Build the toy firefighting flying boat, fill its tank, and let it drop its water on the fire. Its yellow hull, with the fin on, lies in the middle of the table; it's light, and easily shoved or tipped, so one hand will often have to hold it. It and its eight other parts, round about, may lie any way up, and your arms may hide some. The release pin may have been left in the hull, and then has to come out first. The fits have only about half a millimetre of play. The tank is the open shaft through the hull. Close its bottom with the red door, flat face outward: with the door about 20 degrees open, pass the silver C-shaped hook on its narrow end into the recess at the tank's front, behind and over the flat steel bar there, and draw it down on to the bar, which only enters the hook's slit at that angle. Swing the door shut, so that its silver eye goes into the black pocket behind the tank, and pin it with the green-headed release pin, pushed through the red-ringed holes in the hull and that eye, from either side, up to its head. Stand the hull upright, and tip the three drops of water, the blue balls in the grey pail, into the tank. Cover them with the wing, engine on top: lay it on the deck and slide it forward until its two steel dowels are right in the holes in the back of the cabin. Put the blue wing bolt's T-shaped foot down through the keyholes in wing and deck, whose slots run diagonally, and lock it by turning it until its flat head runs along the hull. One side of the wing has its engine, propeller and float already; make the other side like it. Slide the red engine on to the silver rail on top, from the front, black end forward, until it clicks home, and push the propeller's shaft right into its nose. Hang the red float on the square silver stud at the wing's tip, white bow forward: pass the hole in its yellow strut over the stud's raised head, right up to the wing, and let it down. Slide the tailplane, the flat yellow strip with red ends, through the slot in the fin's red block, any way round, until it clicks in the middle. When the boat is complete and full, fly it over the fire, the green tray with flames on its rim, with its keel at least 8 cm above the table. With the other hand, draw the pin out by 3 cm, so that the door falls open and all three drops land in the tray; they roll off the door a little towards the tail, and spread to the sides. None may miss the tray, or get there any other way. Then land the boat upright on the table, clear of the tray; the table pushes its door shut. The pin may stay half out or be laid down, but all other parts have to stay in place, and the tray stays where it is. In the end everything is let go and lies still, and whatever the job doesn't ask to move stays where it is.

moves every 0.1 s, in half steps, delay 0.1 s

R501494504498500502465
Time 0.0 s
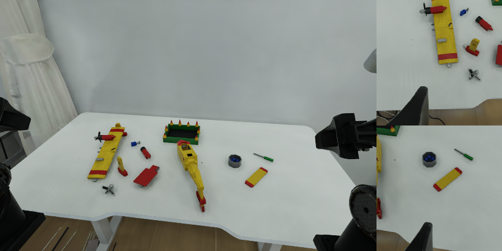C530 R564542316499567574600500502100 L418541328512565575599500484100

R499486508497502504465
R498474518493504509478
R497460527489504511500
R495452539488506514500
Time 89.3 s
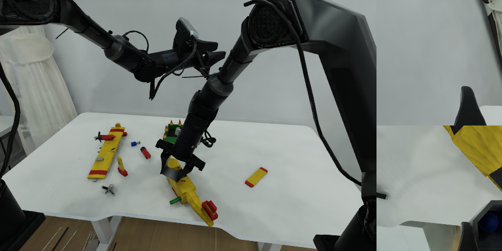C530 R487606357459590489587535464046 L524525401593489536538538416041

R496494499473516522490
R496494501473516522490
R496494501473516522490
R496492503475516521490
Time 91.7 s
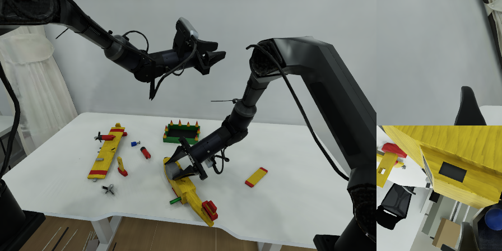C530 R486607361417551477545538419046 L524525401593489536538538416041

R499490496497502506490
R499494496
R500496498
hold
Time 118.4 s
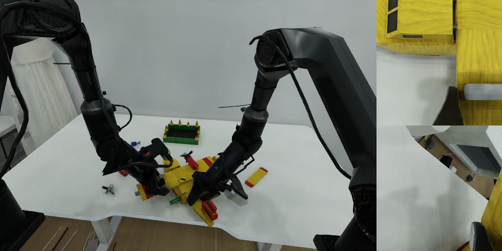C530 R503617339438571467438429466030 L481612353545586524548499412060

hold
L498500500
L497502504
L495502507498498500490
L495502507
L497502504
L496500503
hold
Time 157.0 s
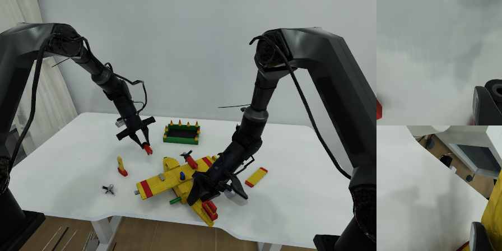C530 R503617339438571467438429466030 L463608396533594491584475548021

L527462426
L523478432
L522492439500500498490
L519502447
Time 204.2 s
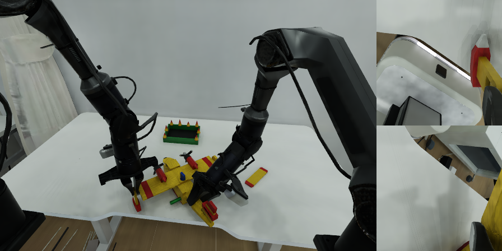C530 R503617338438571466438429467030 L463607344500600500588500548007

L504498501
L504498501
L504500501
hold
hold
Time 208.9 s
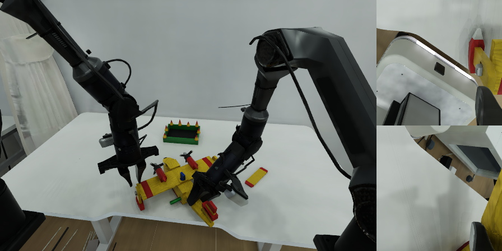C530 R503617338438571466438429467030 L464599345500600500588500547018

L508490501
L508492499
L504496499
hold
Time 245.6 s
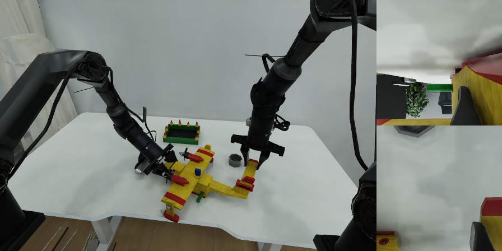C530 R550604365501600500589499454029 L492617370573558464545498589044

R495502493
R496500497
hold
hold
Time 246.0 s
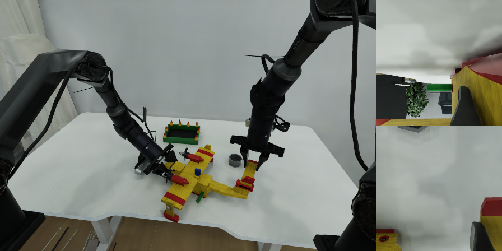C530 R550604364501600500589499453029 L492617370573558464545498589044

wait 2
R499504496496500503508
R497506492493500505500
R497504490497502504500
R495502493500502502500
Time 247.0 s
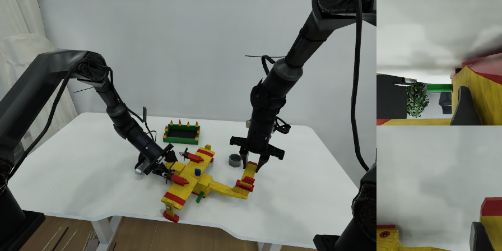C530 R549604362501600502588501452030 L492617370573558464546498589044

R495502491496496501500
R494506487492496503500
R494506487490498503500
R494508485490500503500
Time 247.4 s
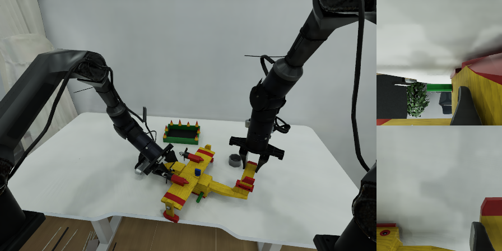C530 R548604362500600502589501454030 L492617370573558464546498589044

R498506486492506503500
R501504490494510503500
R501504490496508501500
R499502492498506500500
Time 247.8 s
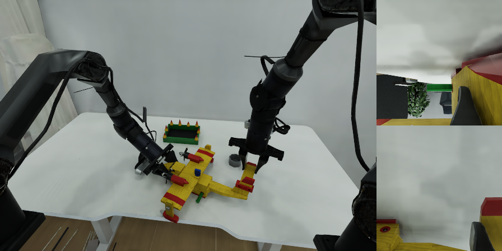C530 R548604361499600501589501454030 L492617370573558464546498589044

R497502494498502500500
R497500496500500500500
R497500496
R497502496
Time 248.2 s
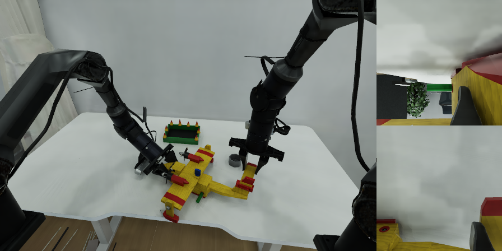C530 R548604361500600501588501453030 L492617370573558464546498589044

R497502496
R499500496
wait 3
R499502496496500501500
R499504494492500503500
R497502494496500503500
R495500493500500500500
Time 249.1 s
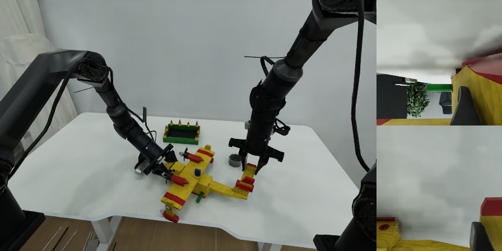C530 R547604360499600500589501454030 L492617370573558464546498589044

R495498491502504498500
R496498488506506497500
R497498490506504497500
R497498492504500497500
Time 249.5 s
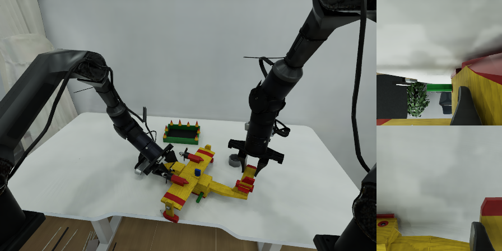C530 R547604358500600502587501451030 L492617370573558464546498589044

R495502493498496500500
R495504493494494503500
R495504491492496503500
R494504489492498503500
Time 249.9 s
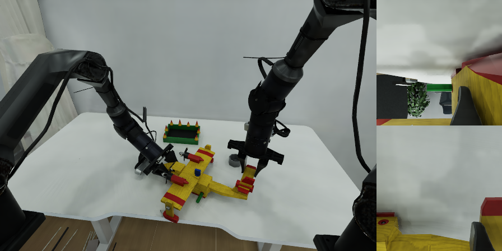C530 R546604358500600502588501453030 L492617370573558464546498589044

R496504486494504503500
R496504486496508503500
R496504484496508501500
R494502485
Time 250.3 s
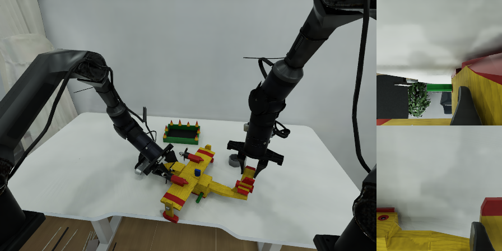C530 R546604356499600501588501452030 L492617370573558464546498589044

R494500489500500498500
R493500491502494498500
R493500493502494500500
R495500493502494500500
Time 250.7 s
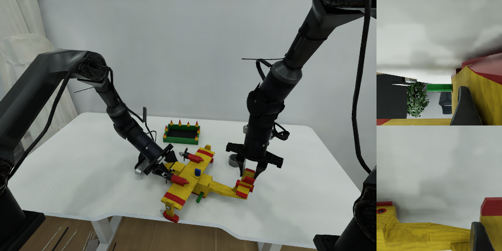C530 R544604354500600500588500453030 L492617370573558464546499589044

R497500490502498500500
R497500490502502500500
R499500490498506500500
R501502490496508501500
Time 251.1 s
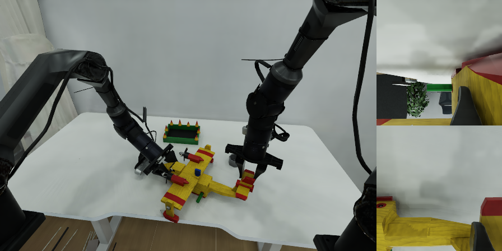C530 R544604353500600501588501452030 L492617370573558464546499589044

R499502490494504501500
R496502488492500503500
R494502489494498503500
R492502489496494503500
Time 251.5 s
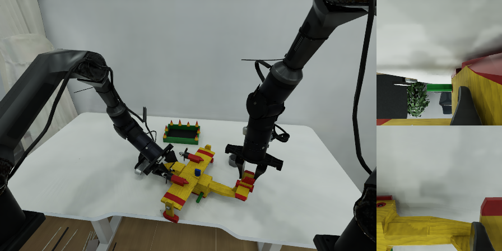C530 R543604352499600500588501452030 L492617370573558464546498589044

R495500493500496500500
R497500494502498498500
R499500496506502497500
R502498498506506497500
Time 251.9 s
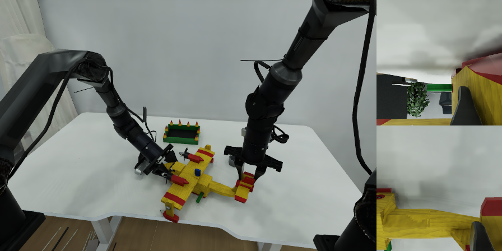C530 R543604351499600500588501453030 L492617370573558464546498589044

R502500498502502498500
R502502500496500501500
hold
hold
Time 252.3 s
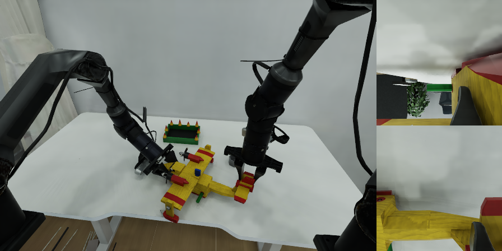C530 R543604351500600502588501452030 L492617370573558464546498589044

hold
hold
hold
hold
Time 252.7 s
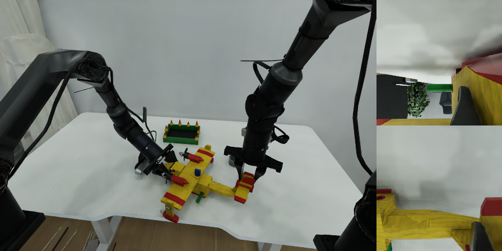C530 R543604351500600501588501452030 L492617370573558464546498589044

hold
hold
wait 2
R500500500498498500500
R500500502494494503500
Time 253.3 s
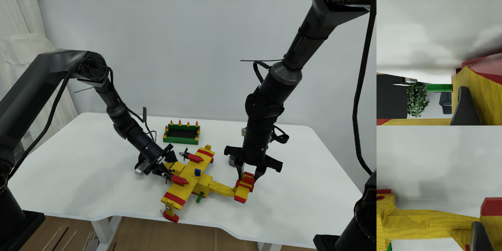C530 R543604351500600500588500452030 L492617370573558464546498589044

R501500504498496500500
R501498504502498500500
R501498504508502497500
R503498504510502497500
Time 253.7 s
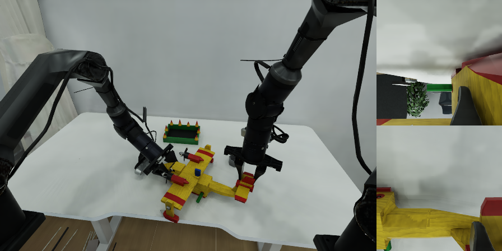C530 R543604351499600499588500452030 L492617370573558464545499589044

R504498503508500497500
R504498503506496497500
R502498502502494500500
R502500502498492500500
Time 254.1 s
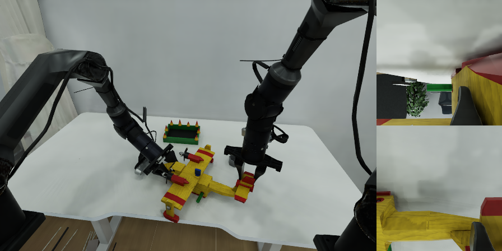C530 R543604351500600500588500452030 L492617370573558464545499589044

R502500502496494503500
hold
R500500502500502502500
R500498502504502499500
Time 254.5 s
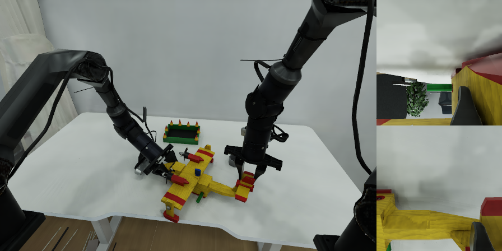C530 R543604352499600499589500454030 L492617370573558464545499589044

hold
hold
hold
hold
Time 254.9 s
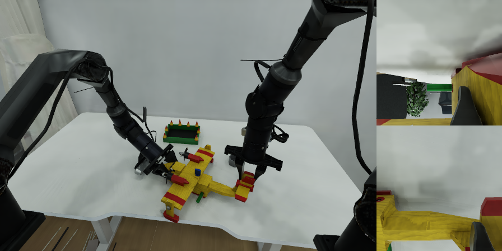C530 R543604352499600499588500453030 L492617370573558464545499589044

R500498500502500500514
R500500500500500500512
R500500500500500500507
hold
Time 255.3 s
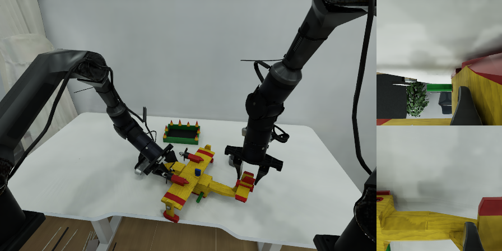C530 R543604352500600499588500453040 L492617370573558464545499589044

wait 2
R500488500
R500478500
R500460498
R501448496
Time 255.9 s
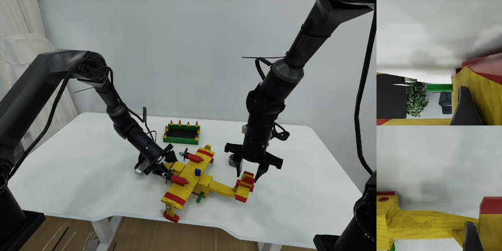C530 R543601352499600501588502453040 L492617370573558464545499589044

R501452494
R500460498
R500478500
R498488502
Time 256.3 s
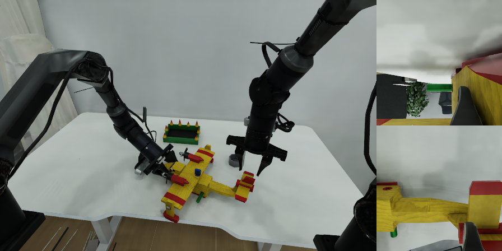C530 R543595351499600501588501453040 L492617370573558464545499589044

R499494504
R499496504
R499496504
R499496504
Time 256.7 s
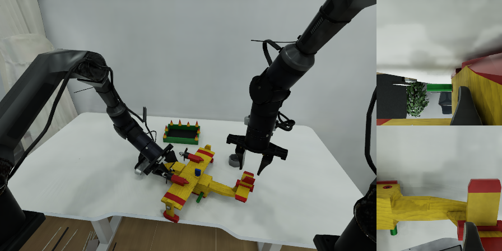C530 R543594351499600500588501453040 L492617370573558464545499589044

R498496502
hold
hold
hold
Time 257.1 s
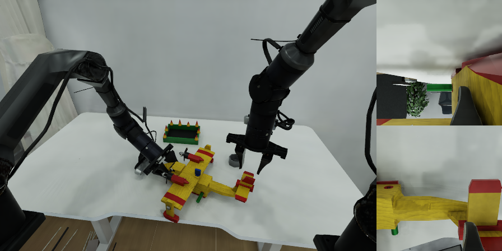C530 R543594352499600500588500453040 L492617370573558464545499589044

hold
R497496506500500500482 L500494498
R496490513500498502482 L500488498
R489478528503496504489 L500474498
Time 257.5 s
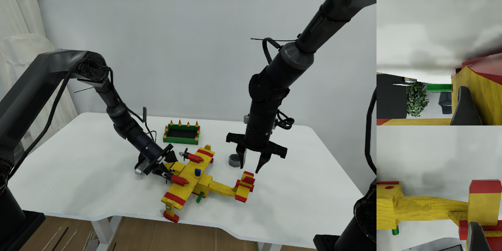C530 R543593353499600500588501453025 L492617370573558464545499589044

R483470537503492506500 L500462498
R477462543505490507500 L499448496
R476456546505490507500 L503436496
R476454546505490509500 L507424493495504495490
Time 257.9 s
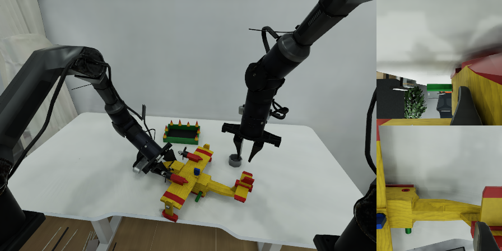C530 R539588360496600503591505458024 L490616370571562466544499590044

R475452544505490509500 L511416492495504491490
R476456546505488509500 L511414491495506491490
R474462548506488511500 L512412486494506489490
R471474554508486511500 L511414489492504489490
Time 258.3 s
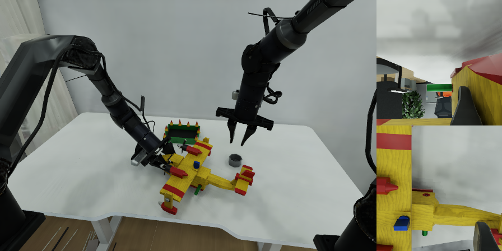C530 R534580368491599507593511464024 L490608372570564468543498590044

R469488556508486511500 L509416493492502489490
R470498560509486511500 L508426511492496487490
R470502562509484511500 L504434530492490487490
R470502564509484511500 L502442546494484487490
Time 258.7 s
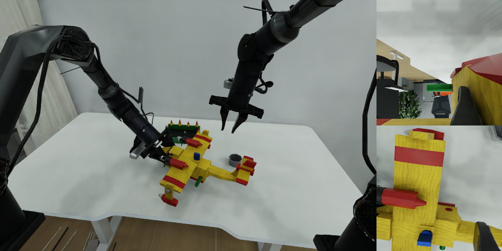C530 R529577378484598511594519473024 L489603374571563469540499592044

R470502566511484511500 L502446562496480486490
R470502566511484511500 L503446570496478486490
R471502568513484510500 L504448576496476486490
R473502570515484510500 L504452576496476486490
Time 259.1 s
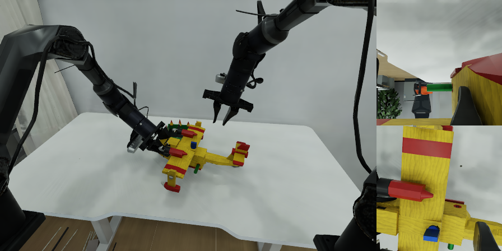C530 R524577389477596515595526484024 L486601385575563479527499596044

R473502572515484510500 L504454574498476488490
R473502574517484510500 L504456574498476488490
R474502576519484510500 L504456576498474488490
R475502574519486510500 L502454578498474488490
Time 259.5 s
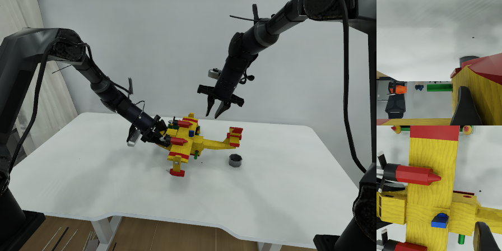C530 R518577399470593520595532495024 L484600397577563490513500599044

R477500574521486509500 L502452580500474488490
R479506573521486509500 L503450582500474488490
R479510571521486509500 L503450582502474488490
R481522569521486507500 L503448582502474488490
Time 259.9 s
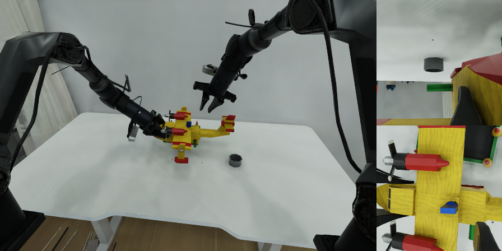C530 R514577410463589526593536507024 L482600409577563502497500600044

R481532567521486507500 L503448584502474488490
R486540560519488506500 L504446580502476488490
R489540552517490506500 L505446572502478488490
R494534545515494504500 L506446562504482487490
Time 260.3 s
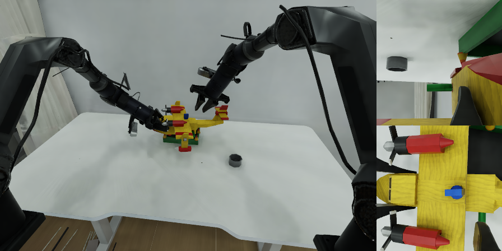C530 R510583418458585531590539518024 L479600420576563513483500599044

R498520533512496502500 L511448541504490487490
R502516530510498503500 L513448537504492487490
R502516528510500503500 L513446535504494487490
R504518528510500503500 L513444537505494489490
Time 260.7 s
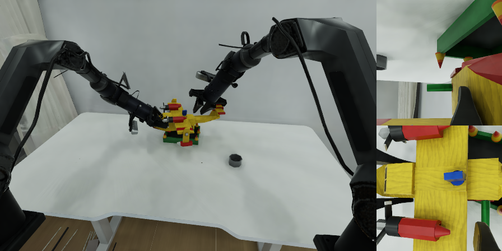C530 R509586422455583533589539523024 L479600425575563517477501597044

R503518526510500501500 L513442537507494489490
R503516526508500501500 L511444535507494489490
R505512522508500501500 L512446529507496489490
R505512522506502501500 L512446527507496489490
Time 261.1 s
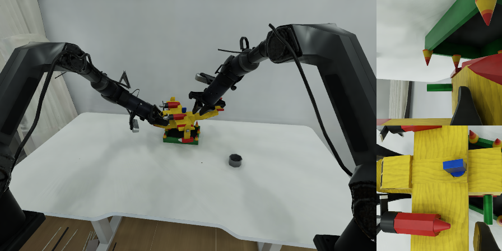C530 R509588424454582534589539526024 L478600428575563520473501596044

R505514522508502501500 L512446529507496489490
R507512519506502501500 L514444526507496489490
R506508515 L513444523507498489490
R508504513 L514442518507500489490
